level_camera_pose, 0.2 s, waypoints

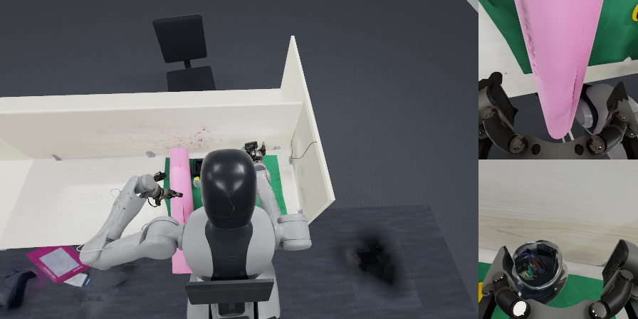R 89 1209 762, -11 18 98, 98 -15 14, 120. L -365 1241 434, 32 94 5, 93 -33 15, 121. Camera 1397, 0 88 48, 100 0 0
R522802441489518598598485514120 L409810358532594505593467515121

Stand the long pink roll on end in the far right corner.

R522802438489518598598485514121 L409813359532595505593467515121
